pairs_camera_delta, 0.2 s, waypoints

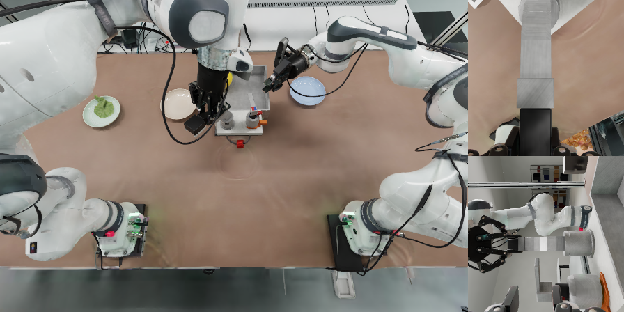R 122 -253 718, -75 62 -22, -1 32 95, 32. L -86 -115 597, -24 61 76, 78 59 -22, 28. Camera 937, -1 -35 -94

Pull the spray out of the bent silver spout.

R: position x=+0 y=+0 z=+0 rotation rx=-0.1 ry=-0.1 rz=+0.0 grip=+1 | L: position x=+0 y=+0 z=+0 grip=-28
